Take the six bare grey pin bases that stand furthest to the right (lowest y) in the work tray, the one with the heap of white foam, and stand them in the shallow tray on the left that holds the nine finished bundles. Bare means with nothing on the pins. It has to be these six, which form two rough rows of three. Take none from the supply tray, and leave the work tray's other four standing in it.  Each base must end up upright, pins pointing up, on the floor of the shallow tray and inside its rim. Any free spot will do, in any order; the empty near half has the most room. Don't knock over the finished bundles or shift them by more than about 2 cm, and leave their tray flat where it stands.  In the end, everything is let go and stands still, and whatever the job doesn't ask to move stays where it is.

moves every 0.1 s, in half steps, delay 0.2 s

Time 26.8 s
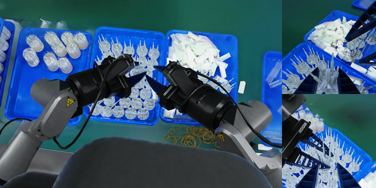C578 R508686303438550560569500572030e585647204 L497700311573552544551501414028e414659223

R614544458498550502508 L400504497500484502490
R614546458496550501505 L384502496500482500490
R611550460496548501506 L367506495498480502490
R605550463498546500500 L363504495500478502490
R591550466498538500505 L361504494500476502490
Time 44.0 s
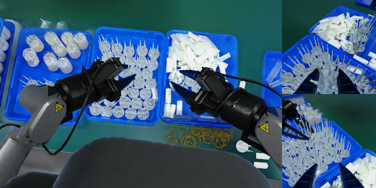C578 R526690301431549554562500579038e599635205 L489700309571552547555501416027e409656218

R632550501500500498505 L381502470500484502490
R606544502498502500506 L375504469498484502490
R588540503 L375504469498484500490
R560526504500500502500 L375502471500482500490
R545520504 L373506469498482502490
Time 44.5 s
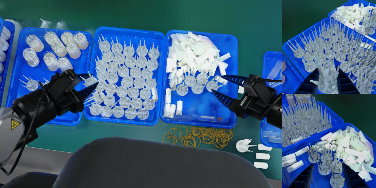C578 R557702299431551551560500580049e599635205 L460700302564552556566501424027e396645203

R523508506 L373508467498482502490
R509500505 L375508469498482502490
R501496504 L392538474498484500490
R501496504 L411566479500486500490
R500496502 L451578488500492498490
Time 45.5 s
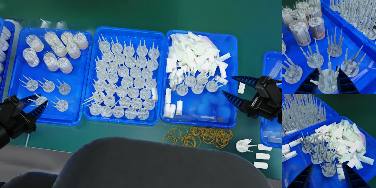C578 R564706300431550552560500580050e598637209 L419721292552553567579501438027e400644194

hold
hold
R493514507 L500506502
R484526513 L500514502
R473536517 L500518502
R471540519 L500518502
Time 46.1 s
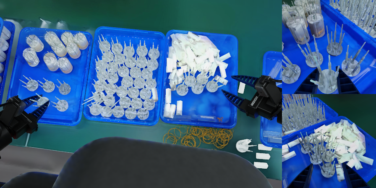C578 R563708301431550552560500580050e596638211 L420723292552553567579501438027e401646196

R475536519 L500516500
R478532516 L500514500
R486524513 L498512502
R487518508 L498508502
R495510505500500498462 L498506500500498502523
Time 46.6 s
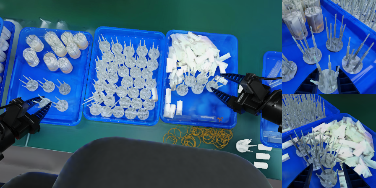C578 R558715305430550552560500580050e591642216 L420726292552552567579501438027e402648198

R496504501500500498462 L498506498498498502523
R498500500500500500477 L500504498498500500515
R500502498500500500479
R502502498500500498479
R500502498500500498479
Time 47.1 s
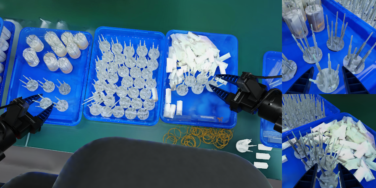C578 R557717306431550552560500580035e590643217 L420728293551553568579501439048e403649198

hold
R501502492 L494490491
R499500484 L489480484
R500498476 L477460472
R499498470 L469444465
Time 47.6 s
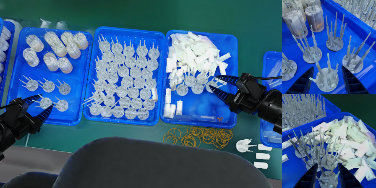C578 R556717305431550552560500580035e591643216 L419726292552553567579501439048e402647197

R499484474 L477420474
R501470480 L492402487
R500448490 L533414504502506502500
R499434494 L565438513500512502500
R495408497 L595464520500516500500
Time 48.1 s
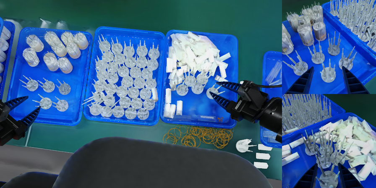C578 R556712299431551552560500580035e594640208 L416707287552553567579500439048e397638187

R493394495 L602482525502516502500e496514521
R452414504 L610486527502516500500e501524530
R413442513502500500490 L609484532502516500500
R381470517 L609486530502516500500
R374488520502500500490 L609484530502516500500
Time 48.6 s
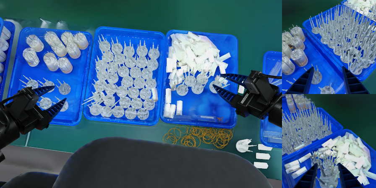C578 R551692300432551553562500579035e602631202 L440700293559553560571501429048e394638191

R368494521502502502490 L609484530502516500500
R363492520e468538548 L609484530502518500500
R366492521502500502490 L611484529502516498500
R368490523 L609482532502516498500e551552560
R381488519503500506490 L598484528502514500500
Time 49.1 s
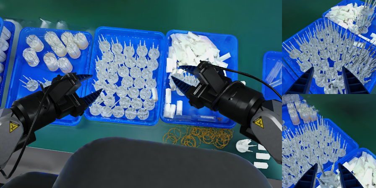C578 R521691306435552555564499577035e598636211 L467698300567554551560501420048e397647204

R401490517 L586486528502512500500
R429494512498502502490 L566490519502510498500
R447494509 L549492516502506498500
R470492505 L526498508
R488494502 L511498502
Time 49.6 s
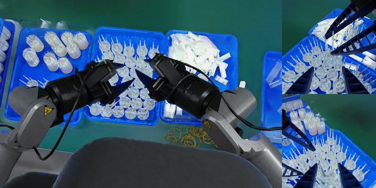C578 R496690310435551556565500576035e582649217 L490695306573553544551501414048e407656217

hold
R498496500
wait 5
L514510508
L527520516
L534520518
L532520519
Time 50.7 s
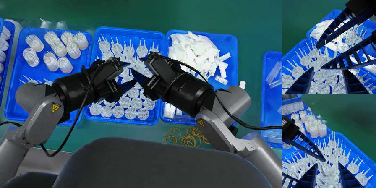C578 R495690311435551556565500576035e580650218 L493696308573553544551501414048e410657219

L525514514
L518510511
L509504507500502502465
L505502503500502502465
L502500502502500500478
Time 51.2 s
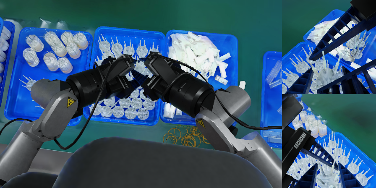C578 R495690311435551556565500576035e580650218 L499700311573553543551501414041e415659223

L502498500500500498485
L502498500500500498485
L502498500500500500485
R500500498500500500514
R500500498500500500511
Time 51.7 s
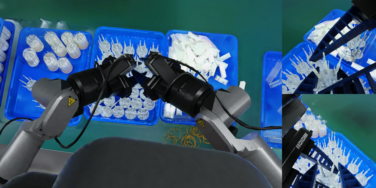C578 R495690311435551556565500576035e580650217 L499701312573553544551501414029e416659224

R516488485500500500508
R534476472
R564474458500500500507 L481500497500498500490
R582474449502500500507 L464500494500496500490
R591484450501502496516 L437504491500490500490
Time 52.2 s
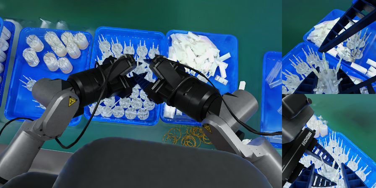C578 R499686306434550556565501576046e585647214 L499700311573553543551501414029e415659223

R587492454499500496513 L423502487500488500490
R578496460500500498515 L397506481500484502490
R575500467499502496510 L379504479500482502490
R560500469500500498511 L365506473498482502490e434450436
R550500475500500498507 L359504474498480502490
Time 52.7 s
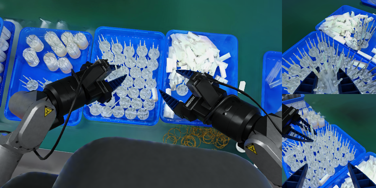C578 R519682295434550556565501576070e601632202 L481700308569552551559501419029e406654213

R539504479499500496507e520462484 L359506474498480502490
R529504483e512474486 L361506471498480502490
R517500493 L357508472498478502490
R508502499 L357506472498478502490
L357506472498478500490
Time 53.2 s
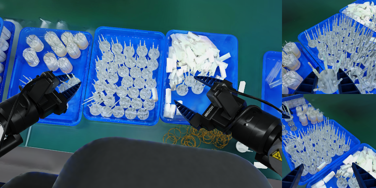C578 R528682290434550556565500576082e608621198 L446700302559552562571501430029e393641198

L357504472498478500490
L368530474498480500490
L379554479498482502490
L427576488498488500490
L467586498500494500490e537554536
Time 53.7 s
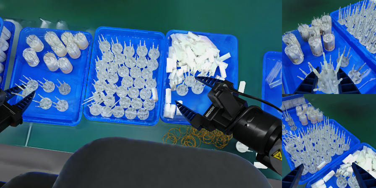C578 R529682290434550556565500576082e608621198 L412704295547553571582502443029e394637190

L494570501e534548535
L496550503
L496524503
L498506502
hold
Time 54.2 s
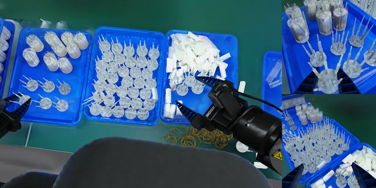C578 R529682290435551556565500576082e608620198 L405721294545553572585502447029e401646196

hold
hold
L498510500
L498520500
L500524500
L502522500
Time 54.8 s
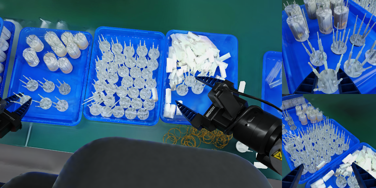C578 R529682290435551556565500576082e608620198 L405723294545553572585502447029e401648198

L500518500
L500514500
L500508502500498498521
L500504500500500498521
L500504498500500500515
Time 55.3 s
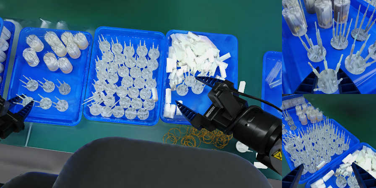C578 R529682290435551556565500576082e608620198 L405727294544553572585501447031e402649201

hold
hold
hold
L492486489
L486472478
L472444456
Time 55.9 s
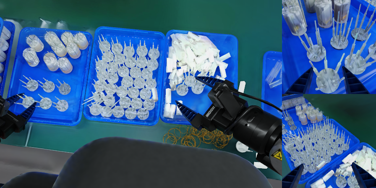C578 R529682290435551556565500576082e608620198 L405727294545553572585501447048e402649200

L464424443
L459416440498500502512
L464414443498500500512
L471426450500500500531
L474440458500500502526e501466461
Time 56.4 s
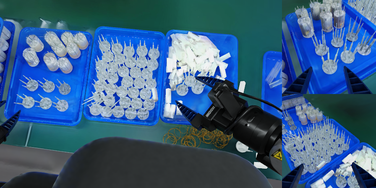C578 R529682290435551556565500576082e608620198 L397707282545552573585501447059e399639187

L483456471498500500527
L484468480498500500515
L494486489500500500507
L497496494
hold
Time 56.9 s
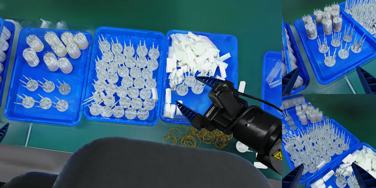C578 R529682290435551556565500576082e608620198 L392697275544553573585501447097e398632179

hold
hold
hold
hold
hold
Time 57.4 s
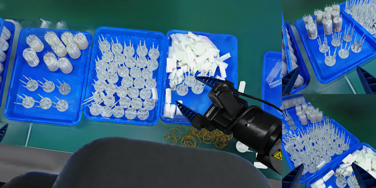C578 R529682290435551556565500576082e608620198 L392697275544552573585501447097e398631179

hold
hold
hold
hold
hold
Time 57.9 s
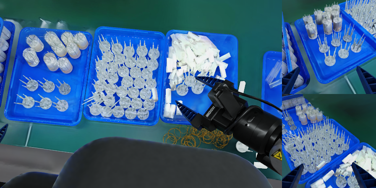C578 R529682290435551556565500576082e608620198 L392697275544552573585501447097e398631179

hold
hold
hold
hold
hold
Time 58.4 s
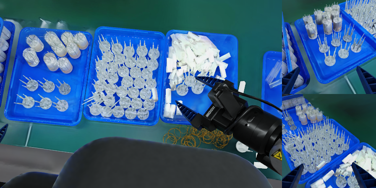C578 R529682290435551556565500576082e608620198 L392697275544552573585501447097e398631179

done
